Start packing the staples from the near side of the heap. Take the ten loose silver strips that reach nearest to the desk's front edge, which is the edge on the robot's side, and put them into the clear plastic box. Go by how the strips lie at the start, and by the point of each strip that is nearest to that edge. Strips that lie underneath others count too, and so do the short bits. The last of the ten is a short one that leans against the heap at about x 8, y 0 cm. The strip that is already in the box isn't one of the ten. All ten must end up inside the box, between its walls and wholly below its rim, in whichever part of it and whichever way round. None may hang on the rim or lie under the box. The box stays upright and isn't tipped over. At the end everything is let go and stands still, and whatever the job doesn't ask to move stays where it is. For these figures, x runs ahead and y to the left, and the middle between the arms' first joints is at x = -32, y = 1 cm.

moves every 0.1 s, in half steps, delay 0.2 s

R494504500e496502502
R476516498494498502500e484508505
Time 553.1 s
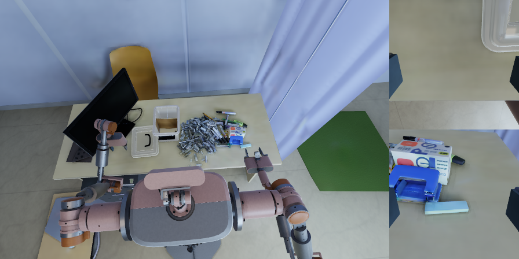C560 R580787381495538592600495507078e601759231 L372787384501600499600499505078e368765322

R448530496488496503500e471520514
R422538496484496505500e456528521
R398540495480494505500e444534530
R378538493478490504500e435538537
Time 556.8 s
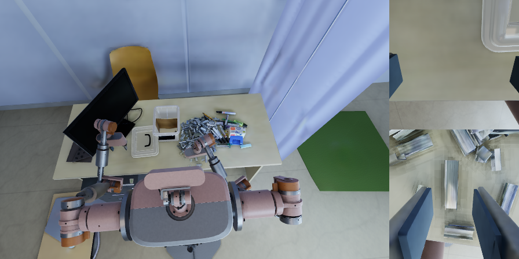C560 R492800376496598520598499522028e542771311 L372787384501600499600499505078e368765322

R502510502
R502514502
R500514500498502498500e526500524
R500508500e524498526
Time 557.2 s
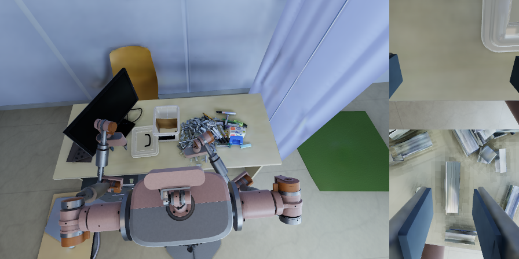C560 R492802377497598518598500522028e545771316 L372787384501600499600499505078e368765322

hold
hold
hold
hold
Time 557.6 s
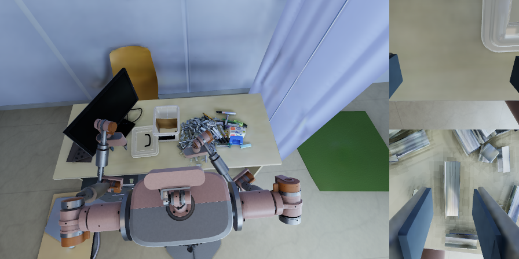C560 R492804377498599517598499520028e548771319 L372787384501600499600499505078e368765322

R500506500500498502500
R500510502
R500514502
R500514502e530502522
R500516500502500500500e536500527
R502514502
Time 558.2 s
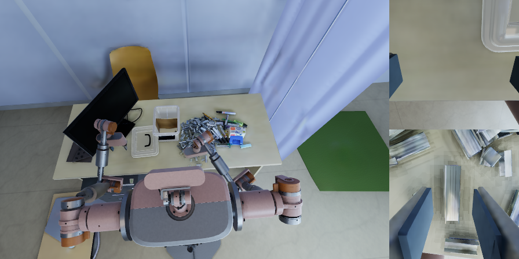C560 R491805377496599517598500521028e550771320 L372787384501600499600499505078e368765322

R502512502
R500512500
R498508500e515498513
Re515498515
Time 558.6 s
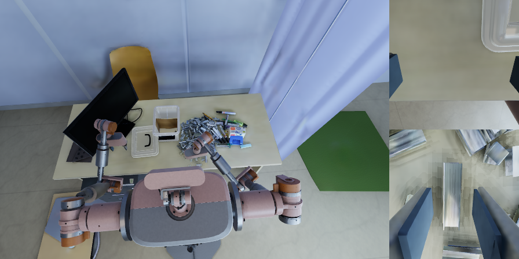C560 R492808378497598518598499522028e554771322 L372787384501600499600499505078e368765322

hold
hold
hold
R500502500
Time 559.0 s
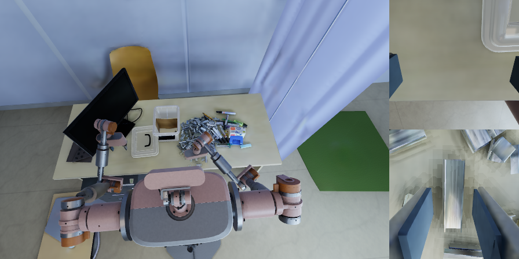C560 R492809377497598517598499522028e556771324 L372787384501600499600499505078e368765322

R500506500
R502508500
R502508500e519496517
R500508500e520496522
R502508500
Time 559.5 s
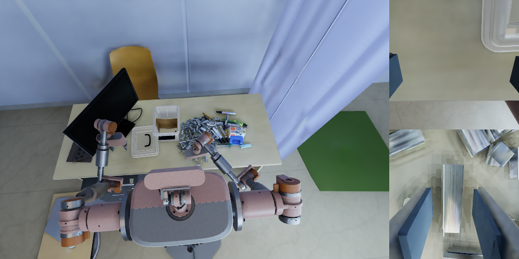C560 R492810377496598517598500521028e556771324 L372787384501600499600499505078e368765322

R502506500
R500506500
R500508500e515496515
R500508500e517494517
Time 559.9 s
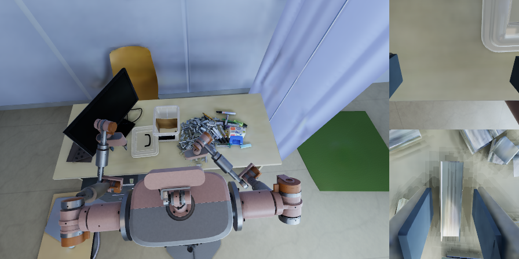C560 R492811378497598518598499522028e559771326 L372787384501600499600499505078e368765322

R502508500
R500508500
R500500500
R500500500
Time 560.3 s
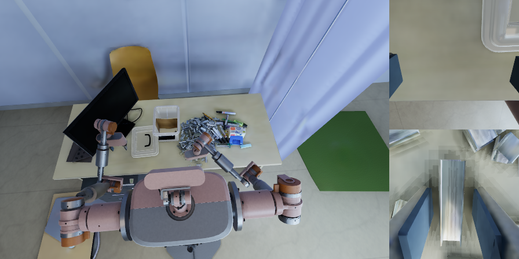C560 R492813377496598517598500522028e561771328 L372787384501600499600499505078e368765322

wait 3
R500500500
R500498500
R500498500498500500472
R500500500498500500472e503496510
R500496502500500500489
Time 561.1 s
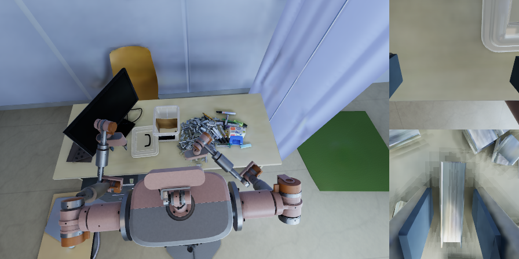C560 R491812378496598518598500522019e561770328 L372787384501600499600499505078e368765322

R502494500500500500489
R500496500500500500489
R500492500
R500486500
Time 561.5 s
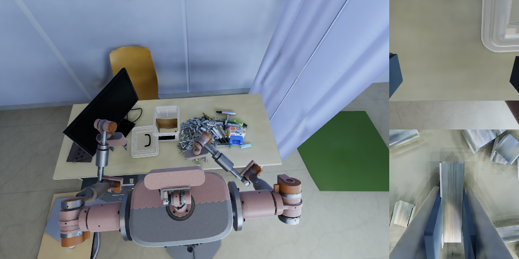C560 R492812378497598517598500522011e561770329 L372787384501600499600499505078e368765322

R500472500
R500460500
R500466502e502486526
R498476502e504486526
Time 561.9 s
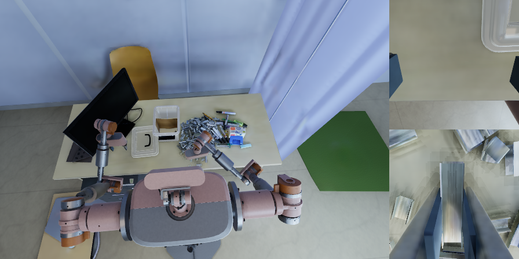C560 R493809378497599517598499522011e561769331 L372787384501600499600499505078e368765322

R500488502
hold
hold
hold
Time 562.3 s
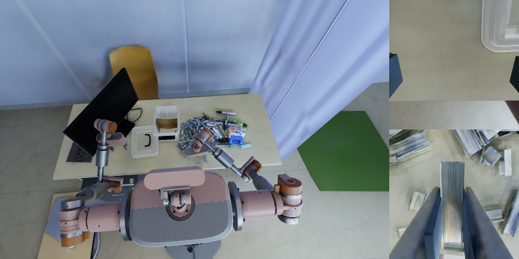C560 R492804378496598517598500522011e561767334 L372787384501600499600499505078e368765322

R490500495
R480500493500504500490
R459500487500508500490
R437500479500508500490
R453500483e467486510
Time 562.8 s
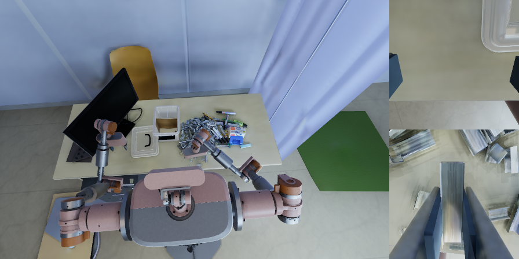C560 R490804377497599517598500520011e560767334 L372787384501600499600499505078e368765322

R451500482500504500490e469482514
R441502482500508498490
R431502477500508498490
R457500485
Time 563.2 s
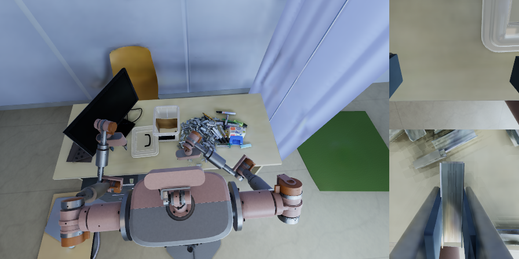C560 R479805373499599517599499513011e551764334 L372787384501600499600499505078e368765322

R463510487500504500490e479488507
R453522485500508500490e475484506
R473534490
R492538495
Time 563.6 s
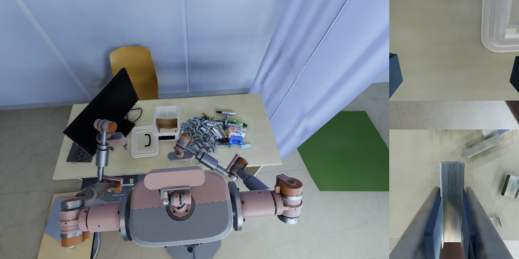C560 R469807370500599517600498507011e543761334 L372787384501600499600499505078e368765322

R500528498
R500518498
R500508500e509496511
Re509496513
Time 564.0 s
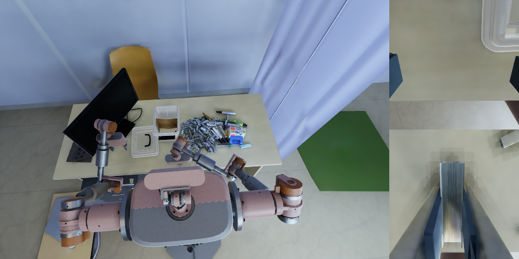C560 R465811369500598517600499507011e541761333 L372787384501600499600499505078e368765322

R502500502502498500514
R500500500502500500511
hold
hold
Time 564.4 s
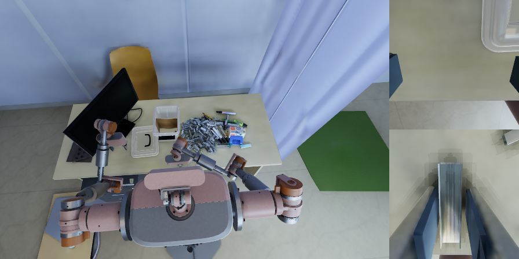C560 R466812369500598518600499508020e542761335 L372787384501600499600499505078e368765322

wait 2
R500490500
R500480500
R508460503
R516442505
R545438517e535486541
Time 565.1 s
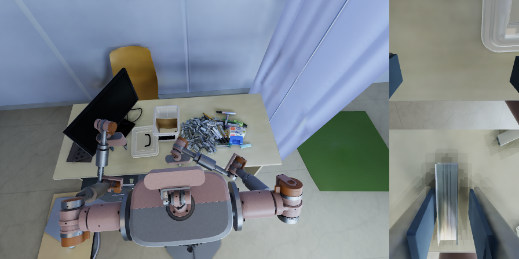C560 R466812369501598518600498507022e542761335 L372787384501600499600499505078e368765322

R572440527e559490546
R590442535500500500540
R590444533500500500540
R588442532500500500536
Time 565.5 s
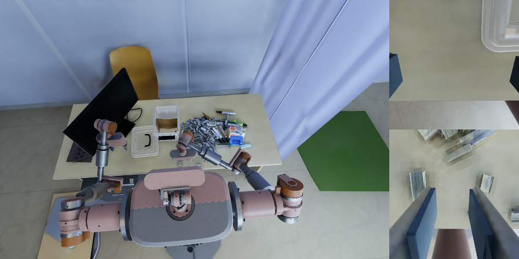C560 R476798372500598518600499507032e549758342 L372787384501600499600499505078e368765322

R588442532502502500515
R588444530
R588444530
R588442532
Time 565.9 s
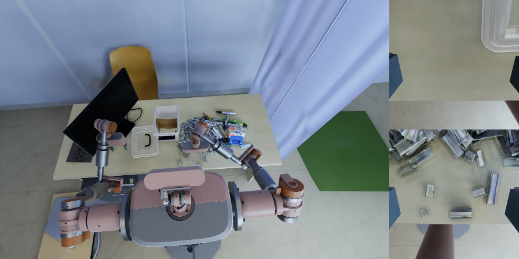C560 R494786378500598518600499507077e561756348 L372787384501600499600499505078e368765322

R588442532
R588442530
R588442530
R588444530e541484513
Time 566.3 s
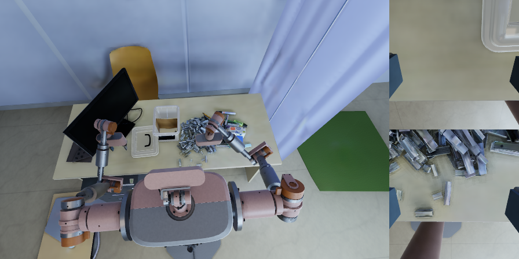C560 R513774384500598518600499507077e573753353 L372787384501600499600499505078e368765322

R588444530e537484511
R572452525
R561458522
R543472515
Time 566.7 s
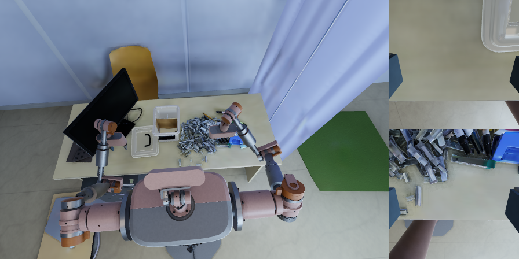C560 R529764389500598518600498507077e581750356 L372787384501600499600499505078e368765322

R525484508
R512492503
R504498500
hold
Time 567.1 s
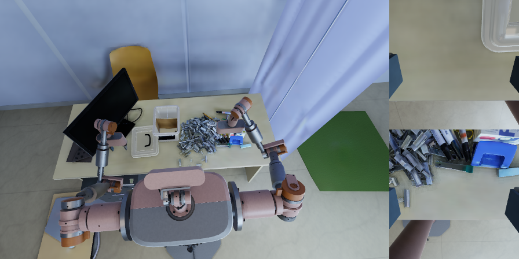C560 R538758392500598518600499506077e587746359 L372787384501600499600499505078e368765322

hold
L510504503502502500500e504502498
L535512509504510502500e512506495
L571524517508522503500e523510492
L609532520512534501500e535516487
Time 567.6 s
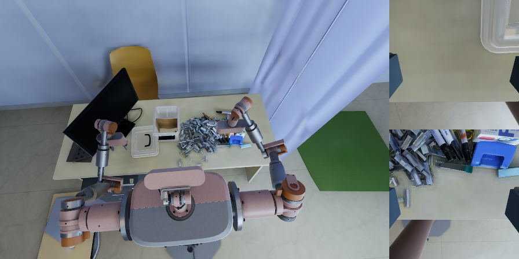C560 R538758392500598518600499506077e587746359 L373787384501600500600499504078e368765322

L645538517516542499500e543520481
L680538509520548497500e552522478
L707530495523552494500e558522474
L726520476523556488500e564520473
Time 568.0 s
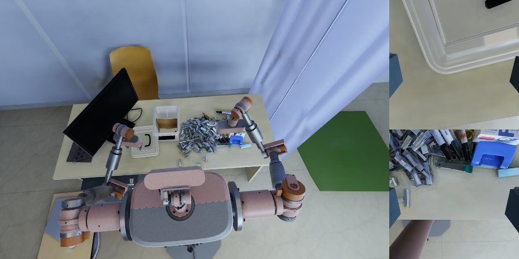C560 R539758392500598518600499506077e587746359 L393793388501600508599500483078e374768319

L736506457525556484500e564518469
L735490437525554482500e562516468
L726476422524552480500e560512468
L699466414522546478500e554508470
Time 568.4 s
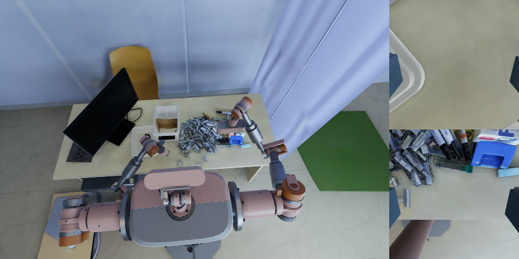C560 R539758392500598518600499506077e587746359 L438797385515596523585500447078e387772314

L662462420518538479500e542506473
L619468433513528483500e534504480
L571478457509516491500e519502487
L528492480502506496500e508500495
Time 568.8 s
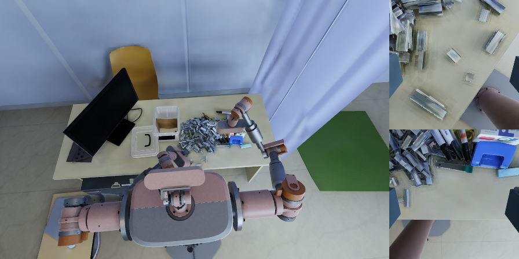C560 R539758392500598518600499506077e587746359 L482790368540587530561499420078e398774308

L506498496
hold
hold
hold
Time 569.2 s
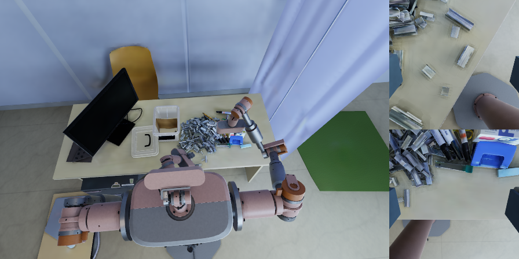C560 R539758392500598518600499506077e587746359 L489788364544585530557500418078e400774308

L500512498498504506500e499496512
L496536496491512519500e503480544
L484558497481518535500e507462575
L470562500477520542500e510450589
L459550507479516541500e508448583
L467526508486510527500e504462554
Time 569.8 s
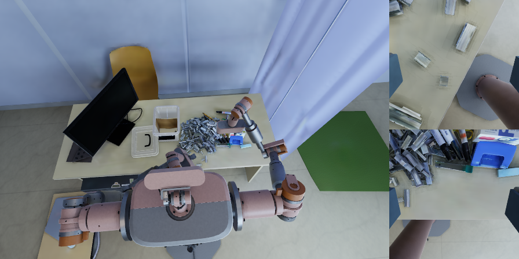C560 R539758392500598518600499506077e587746359 L487795362534592520550500414078e401770314

L485506507495504512500e502484522
L496500502
hold
hold
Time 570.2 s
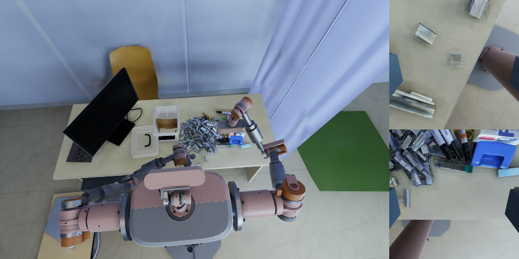C560 R539758392500598518600499506077e587746359 L481802363516598507543500410078e402763326

hold
L500508500500500500460
L500514500500502500460
L500512500500502500465
L498512500500500500481
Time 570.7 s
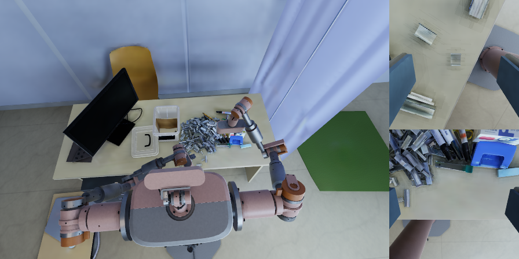C560 R539758392500598518600499506077e587746359 L482802363516598507543500410051e402763326

L500512498500502500493e507512480
L500512498e510512479
L500512498
L500510500
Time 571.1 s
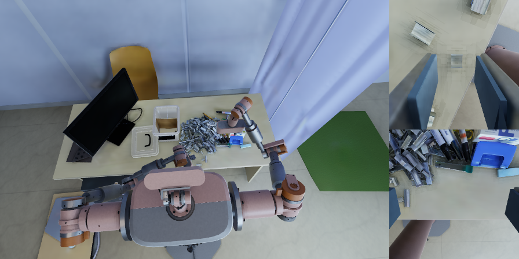C560 R539758392500598518600499506077e587746359 L481805363516598508541501409026e402764325

L500508500
L500508500
L500508500
L500506500e507508486
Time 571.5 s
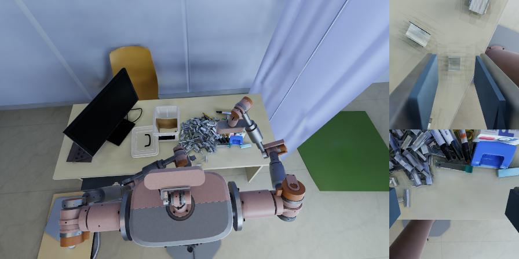C560 R539758392500598518600499506077e587746359 L482807363516598507541500409025e403765323

L500504500500502500500e509508485
L500506498
L500504500
L500504500
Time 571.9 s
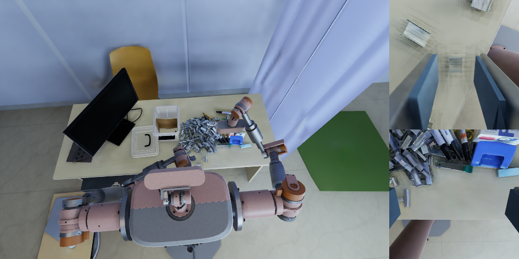C560 R539758392500598518600499506077e587746359 L481808363516598507541500409025e403766321

L500504500
L500504500
L500506500
L500506500
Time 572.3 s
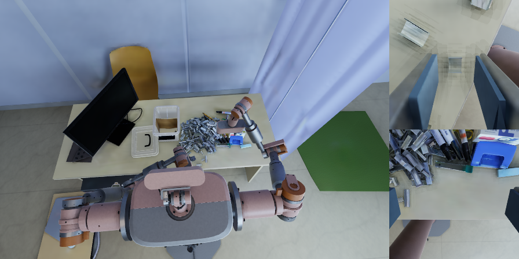C560 R539758392500598518600499506077e587746359 L481809363516598507541500409025e403766321

L500506500
L500504500e507506488
L500504500e507506488
hold
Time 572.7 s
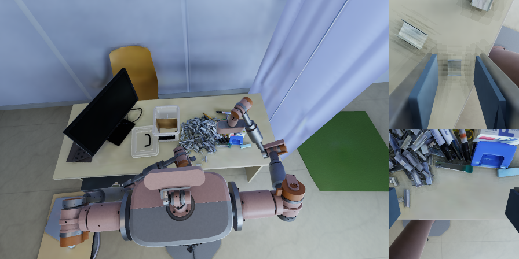C560 R539758392500598518600499506077e587746359 L482810363516598507540500409025e403767320

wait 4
L500504500
L500506500
L500504500
L500504500
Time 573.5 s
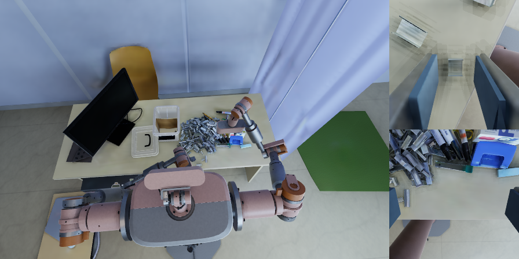C560 R539758392500598518600499506077e587746359 L481811363516598507541500409025e404767319

L500504500
L500504500
L500504500
L500504500
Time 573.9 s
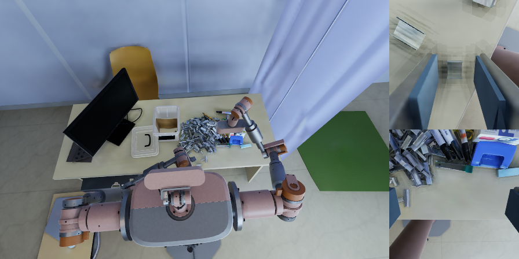C560 R539758392500598518600499506077e587746359 L482812363516598507541500409025e404768319

L500504500
L500504500
L498506500
L500504500
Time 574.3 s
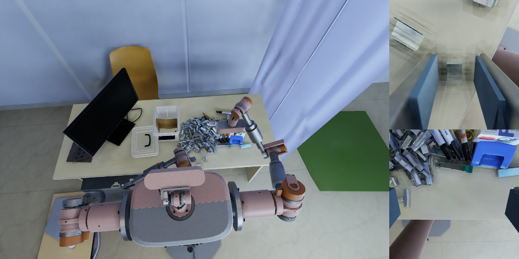C560 R539758392500598518600499506077e587746359 L482812363516598507541500409025e404768318

L500504500
L500500500
L500500500
L498500500
L498498498
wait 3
L500500502
L502498502
L502498500500500500475
L500498500500500500475
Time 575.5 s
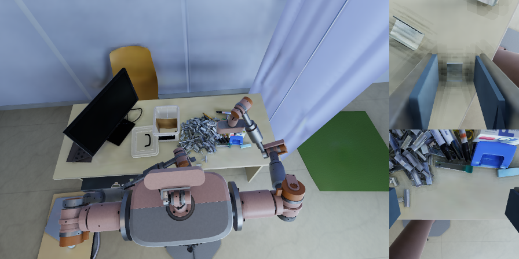C560 R539758392500598518600499506077e587746359 L482813363516598507541500409025e403768318

L500500500500500500492
L500500500500500500492
L500500500500500500492
L500490500
L500480500
L497460508498496500492
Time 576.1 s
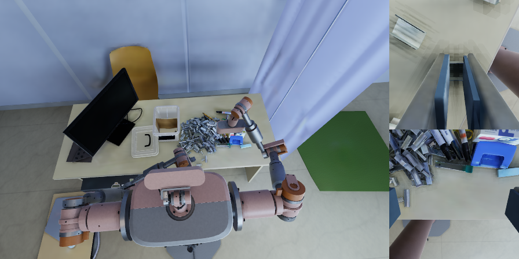C560 R539758392500598518600499506077e587746359 L481812363516598507541500409009e404768318

L495440514498494498492
L485436535496482498492
L474440550494470498492
L472448558492466495492
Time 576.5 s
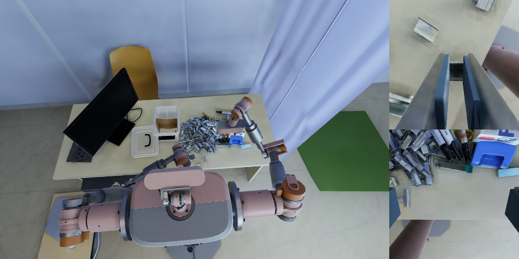C560 R539758392500598518600499506077e587746359 L480805364516599506542499409009e405766320

L470458560492466495492e482468551
L470458560492466497492e476464554
L470458560492466497492
L470460560492466497492
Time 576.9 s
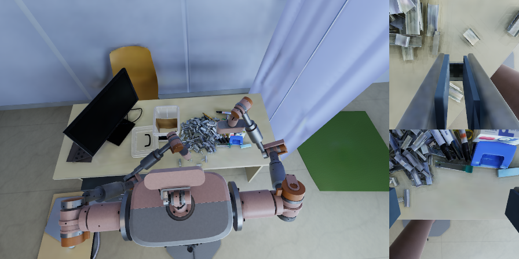C560 R539758392500598518600499506077e587746359 L475793376517598505565492424009e405760329

L468462560492466497492e477462546
L470460558492466495492e468456554
L468460560492468497492
L468460560492466497492
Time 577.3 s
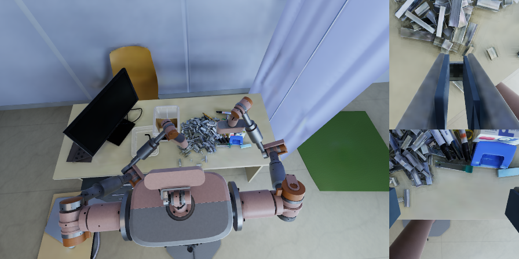C560 R539758392500598518600499506077e587746359 L468785388519598503582486444009e403753338

L470460558492464497492e475454542
L472458558492466497492e466446548
L468458560492468497492
L467458562494466498492
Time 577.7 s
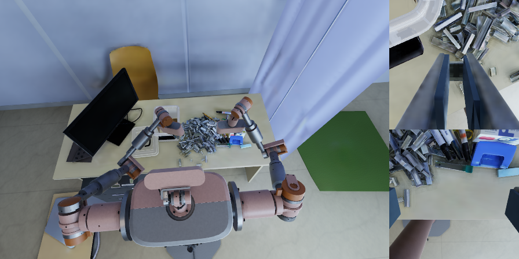C560 R539758392500598518600499506077e587746359 L462777400520598501593481469009e399744346

L470458560492466497492e473444538
L472464550494472498492e463442537
L475468544496478498492
L484478531496484498492
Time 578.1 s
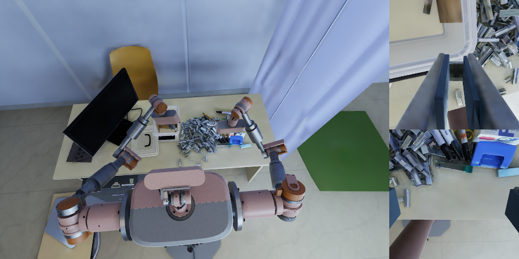C560 R539758392500598518600499506077e587746359 L456769412522598501597478493009e395734353

L491490517496490500492e477472516
L495494508e477480512
L496498502
hold
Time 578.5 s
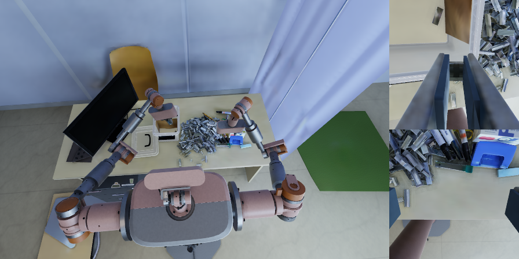C560 R539758392500598518600499506077e587746359 L454765417523597500597477504009e392727357

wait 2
L501546508500498498492e505526488
L505648516e519574461
L502730506e531604438
L493702485498500502492e524588442
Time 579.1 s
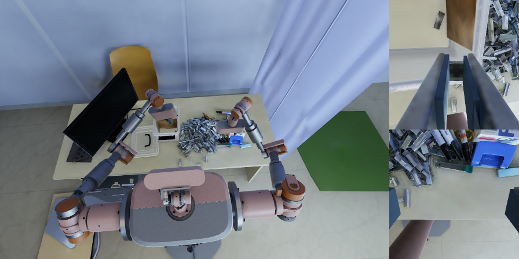C560 R539758392500598518600499506077e587746359 L453772420523597502597477505009e392729356

L497596484e512542471
L500520494
hold
hold
